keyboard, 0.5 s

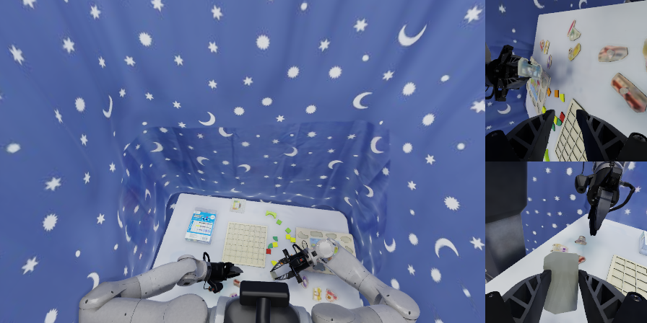R 170 1122 276, -86 39 -33, -40 -11 91, 31. L 5 1123 287, 82 56 10, -53 82 -19, 26. Camera 1242, 2 77 64, 100 -2 0

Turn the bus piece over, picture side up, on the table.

R> a66 r36 w59 k15 e15 j22 x6 L> d14 r36 w51 i5 e2 l30 x1
